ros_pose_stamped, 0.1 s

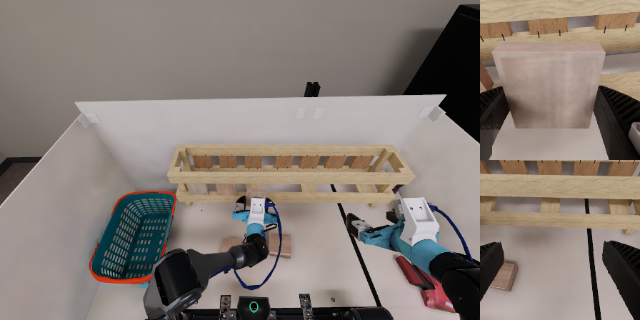R 203 -276 495, 79 4 -61, 4 -100 -1, 95. L 378 18 300, 94 -7 -35, -9 -99 -5, 77. Camera -49 71 1009, 67 1 -74, -1 -100 -2
right_pose: {position: {x: 0.2029, y: -0.2763, z: 0.4946}, orientation: {x: -0.896, y: -0.016, z: -0.443, w: 0.016}}
right_gripper: {position: 0.0948}
left_pose: {position: {x: 0.3779, y: 0.0176, z: 0.3000}, orientation: {x: 0.819, y: -0.054, z: 0.571, w: 0.004}}
left_gripper: {position: 0.0766}

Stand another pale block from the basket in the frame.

right_pose: {position: {x: 0.2030, y: -0.2764, z: 0.4947}, orientation: {x: -0.896, y: -0.017, z: -0.443, w: 0.016}}
left_pose: {position: {x: 0.3878, y: 0.0211, z: 0.3064}, orientation: {x: 0.812, y: -0.038, z: 0.582, w: -0.003}}
left_gripper: {position: 0.0357}
